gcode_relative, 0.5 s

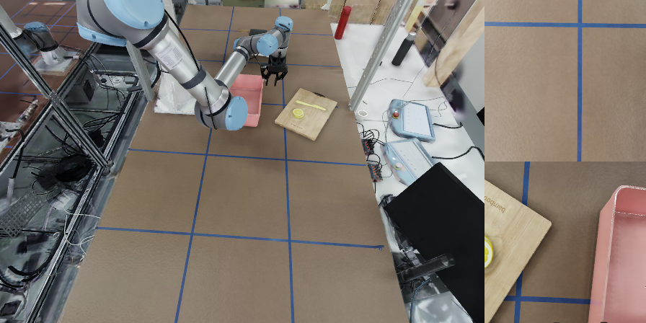R 506 -38 171, -8 0 -100, -99 -6 8, 42. L 388 827 238, 2 -3 -100, 0 -100 3, 87. Camera 415 -1124 1006, -3 57 -82, 100 6 1

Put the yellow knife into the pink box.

T1 G91 G1 X-0.7 Y0.7 Z-0.8 A0.0 B0.1 C-0.1 S42.0
